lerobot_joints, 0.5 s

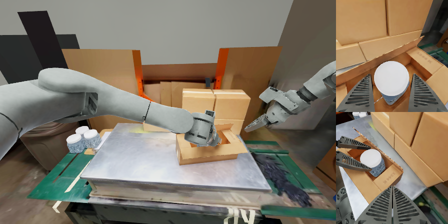R joints 54 -84 -101 -98 46 -44 58, 580 -354 176, 33 42 -85, 78 -63 0, 0. L joints -44 16 111 -108 -125 1 57, 589 -175 117, 65 -34 -68, -46 -89 0, 105. Base. Camera 59 28 577, 87 0 -50, -1 -100 -1
{"right_j1.pos": 53.7, "right_j2.pos": -83.8, "right_j3.pos": -101.4, "right_j4.pos": -97.5, "right_j5.pos": 46.2, "right_j6.pos": -43.6, "right_j7.pos": 57.6, "right_grip.pos": 0, "left_j1.pos": -44.3, "left_j2.pos": 16.1, "left_j3.pos": 111.3, "left_j4.pos": -108.0, "left_j5.pos": -125.4, "left_j6.pos": 1.2, "left_j7.pos": 57.4, "left_grip.pos": 87, "forward.pos": 0.0, "left.pos": 0.0, "turn_left.pos": 0.0}

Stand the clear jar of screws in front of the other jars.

{"right_j1.pos": 53.7, "right_j2.pos": -83.8, "right_j3.pos": -101.4, "right_j4.pos": -97.5, "right_j5.pos": 46.2, "right_j6.pos": -43.6, "right_j7.pos": 57.6, "right_grip.pos": 0, "left_j1.pos": -44.1, "left_j2.pos": 15.6, "left_j3.pos": 112.4, "left_j4.pos": -107.5, "left_j5.pos": -124.3, "left_j6.pos": -0.2, "left_j7.pos": 57.0, "left_grip.pos": 59, "forward.pos": 0.0, "left.pos": 0.0, "turn_left.pos": 0.0}
